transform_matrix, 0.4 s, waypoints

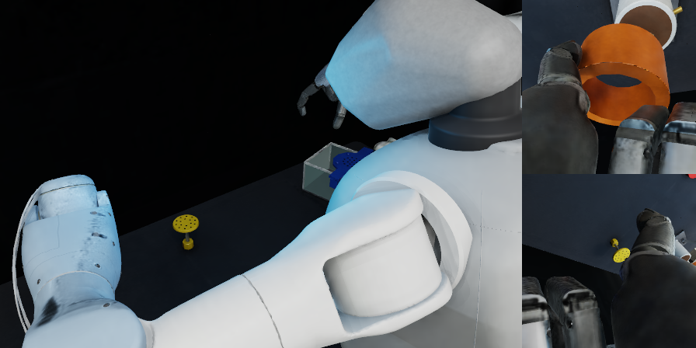R 449 -224 300, -11 16 -98, -98 15 13, 95, tips -67 -39 198, -70 -150 199, -27 -76 98, -7 -80 92, 11 -87 83. L 490 374 188, 0 -1 -100, 96 30 0, 83, tips -60 51 199, -63 151 198, -22 76 100, -3 78 94, 16 85 83. Camera -194 547 797, 63 -56 -55, -66 -75 0
right matrix: -0.167 -0.980 -0.109 0.449 -0.976 0.149 0.157 -0.224 -0.137 0.132 -0.982 0.300; gripper: 0.095; thumb: -0.067 -0.039 0.198; index: -0.070 -0.150 0.199; middle: -0.027 -0.076 0.098; ring: -0.007 -0.080 0.092; little: 0.011 -0.087 0.083
left matrix: -0.296 0.955 0.001 0.490 0.955 0.296 -0.006 0.374 -0.006 0.000 -1.000 0.188; gripper: 0.083; thumb: -0.060 0.051 0.199; index: -0.063 0.151 0.198; middle: -0.022 0.076 0.100; ring: -0.003 0.078 0.094; little: 0.016 0.085 0.083

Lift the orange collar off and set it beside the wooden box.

right matrix: -0.165 -0.980 -0.108 0.448 -0.977 0.147 0.153 -0.225 -0.134 0.131 -0.982 0.301
left matrix: -0.191 0.982 -0.001 0.475 0.982 0.191 -0.005 0.341 -0.004 -0.001 -1.000 0.220; gripper: 0.068; thumb: -0.060 0.050 0.199
